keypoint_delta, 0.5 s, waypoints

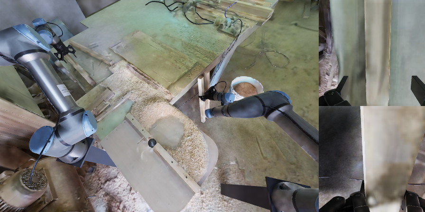R 297 1078 727, -55 62 55, 71 0 71, 42. L -846 663 902, 0 100 0, 71 0 70, 87. Camera 716, -10 86 50, 99 11 0

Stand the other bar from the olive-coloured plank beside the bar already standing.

R500505500515500516484500485 L500500500503500504497500497
